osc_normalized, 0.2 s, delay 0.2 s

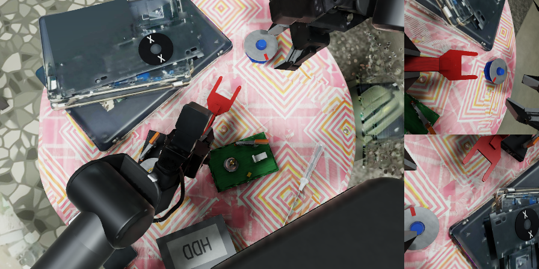R 405 -260 114, 17 46 -87, 94 -33 1, 74. L 315 -36 108, 39 -55 -74, -82 -58 0, 20. Camera 153 42 910, 19 -9 -98, -44 -90 0

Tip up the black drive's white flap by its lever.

[-0.087, 0.303, -0.004, -0.011, -0.006, 0.020, 0.18, -0.139, 0.301, -0.003, 0.000, 0.000, 0.000, 0.84]
